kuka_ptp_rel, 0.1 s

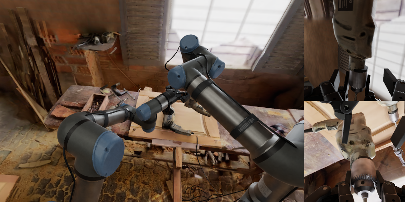R joints -52 -98 -73 -92 61 -106, 615 -238 446, 39 -32 -86, 62 78 -1, 36. L joints -119 -123 -94 37 68 174, 583 -198 414, 64 -77 2, 77 64 -9, 67. Camera -111 2 995, 70 -1 -71, 2 -100 3

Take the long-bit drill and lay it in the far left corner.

R: GRIP(0.0)
L: PTP_REL {A1 -0.47, A2 -1.84, A3 3.32, A4 -1.50, A5 0.68, A6 0.08}
L: GRIP(62.1)
